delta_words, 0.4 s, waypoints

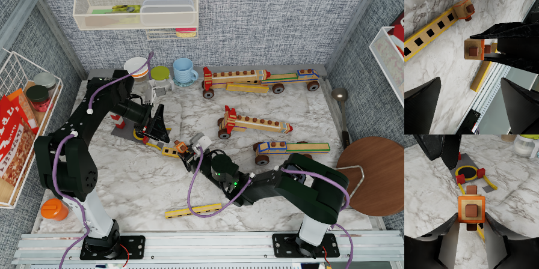R -79 733 401, -72 4 69, 70 0 72, 32. L -147 681 426, 76 65 -4, 54 -67 -51, 80. Camera 859, -2 84 54, 100 2 0

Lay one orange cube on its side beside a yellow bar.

R left 7 up 17 away 1 tipaway 2 tipleft 2 close 32 L right 9 up 9 near 7 tipnear 2 cw 1 tipright 2 open 1
